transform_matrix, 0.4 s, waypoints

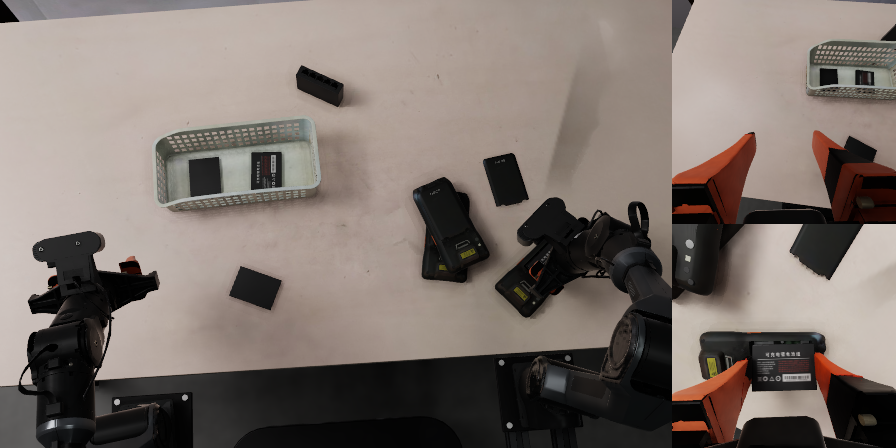R 200 -357 35, 13 2 -99, 63 -78 7, 72. L 222 319 167, 57 6 -82, 9 -100 -1, 67. Camera 2 17 1105, 26 -3 -96, -10 -99 0
right matrix: 0.768 0.627 0.131 0.200 0.631 -0.776 0.020 -0.357 0.114 0.067 -0.991 0.035; gripper: 0.072
left matrix: 0.816 0.093 0.570 0.222 0.073 -0.996 0.059 0.319 0.573 -0.006 -0.819 0.167; gripper: 0.067

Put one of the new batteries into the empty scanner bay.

right matrix: 0.773 0.621 0.133 0.201 0.624 -0.781 0.023 -0.350 0.118 0.065 -0.991 0.036; gripper: 0.052
left matrix: 0.816 0.093 0.571 0.222 0.073 -0.996 0.059 0.319 0.573 -0.006 -0.819 0.167; gripper: 0.068
